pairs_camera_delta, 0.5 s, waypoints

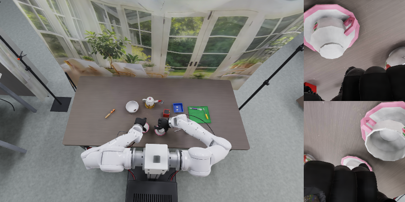R 80 215 1421, -8 62 78, 93 32 -16, 74, tips -18 -96 203, -9 -193 200, -3 -123 118, 10 -123 107, 24 -121 99. L -88 209 1424, 18 46 87, -15 -86 48, 75, tips -51 95 200, -42 187 201, -28 122 116, -12 121 111, 6 120 103. Camera 1408, 2 -49 -87

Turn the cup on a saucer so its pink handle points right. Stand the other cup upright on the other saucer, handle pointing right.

R: position x=-1 y=+15 z=+26 rotation rx=-0.1 ry=-0.1 rz=+0.1 grip=+1 thumb thumb_x=+1 thumb_y=+0 thumb_z=+0 index index_x=+0 index_y=+0 index_z=+0 | L: position x=-1 y=+20 z=+34 grip=+2 thumb thumb_x=+1 thumb_y=+1 thumb_z=+0 index index_x=+1 index_y=-1 index_z=+0 little little_x=+0 little_y=+0 little_z=+0
